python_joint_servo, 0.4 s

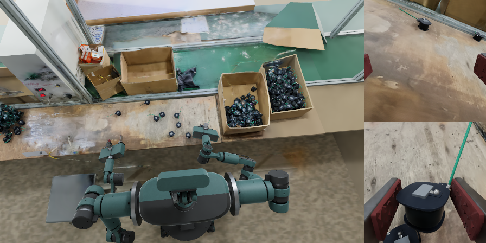R joints 122 -92 20 99 -16 -101 -97, 436 -170 67, 72 -9 -69, -25 -96 -13, 40. L joints -51 -98 106 -141 22 36 -25, 400 413 77, 93 -1 -37, 12 -94 31, 86. Camera -18 -1 1257, 39 -2 -92, -9 -100 -1
right.servo_j([2.126, -1.606, 0.351, 1.734, -0.280, -1.758, -1.700])
right.gripper.move(0.040)
left.servo_j([-0.899, -1.718, 1.850, -2.459, 0.380, 0.629, -0.429])
left.gripper.move(0.086)

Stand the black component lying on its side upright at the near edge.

right.servo_j([2.017, -1.425, 0.124, 1.766, -0.624, -1.613, -1.548])
right.gripper.move(0.012)
left.servo_j([-0.900, -1.714, 1.847, -2.464, 0.376, 0.632, -0.431])
